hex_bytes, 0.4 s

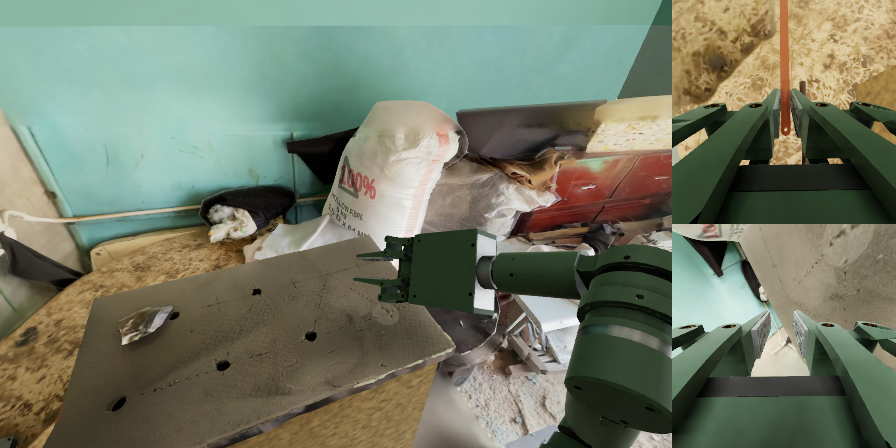R 51 356 405, -54 54 64, -14 70 -70, 28. L -616 791 293, -17 86 49, 95 0 33, 11. Base. Camera 942, 0 55 83, 100 0 0

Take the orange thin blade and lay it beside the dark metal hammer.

800800800800800800A6752C7F1A9D80C86D7B8FFF8017FF804
